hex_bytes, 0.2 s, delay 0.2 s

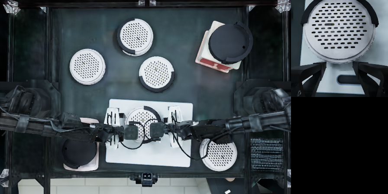R 68 823 -85, -38 92 -1, 6 1 -100, 4. L -99 816 -90, 39 92 1, -3 2 -100, 50. Camera 867, -1 100 3, 100 1 0

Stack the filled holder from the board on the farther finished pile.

7BF6C27927FC811803F038206C277A80380B816300
